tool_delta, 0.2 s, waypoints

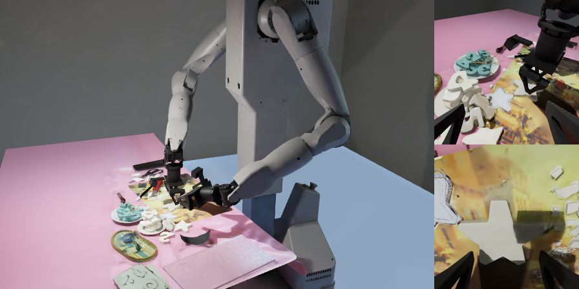R -184 840 1623, -2 100 1, -31 -1 95, 71. L -114 735 1458, -76 28 59, 58 -11 80, 89. Base. Head 0 66. Camera 878, 0 34 94, 100 0 0

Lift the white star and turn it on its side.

R497498511501500501501 L499500500500500500500
